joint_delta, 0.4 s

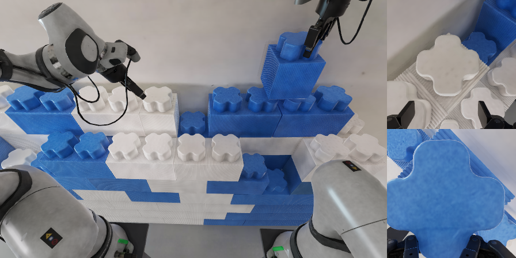R joints 102 -64 -62 -100 -58 70 -11, 525 -364 1304, 1 0 -100, 71 -71 1, 57. L joints -31 -24 31 -150 -10 147 52, 483 253 1154, 30 -31 -90, -71 -71 1, 90. Camera -106 2 1603, 67 4 -74, 4 -100 -2

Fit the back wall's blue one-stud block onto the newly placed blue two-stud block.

R465475500513479486424460 L499505500503499500500500
